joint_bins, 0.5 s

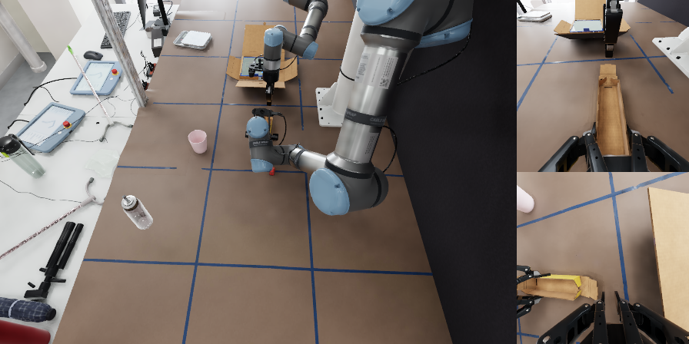R joints 22 -47 88 -76 105 85, 360 26 51, 2 20 -98, -11 -97 -20, 22. L joints -35 -107 -80 -161 -126 12, 385 223 14, -7 -57 -82, -99 11 0, 55. Camera 372 1111 1020, 2 -57 -82, -100 -3 -1

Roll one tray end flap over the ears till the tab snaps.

126 134 114 125 126 127 67 128 128 128 128 128 128 41
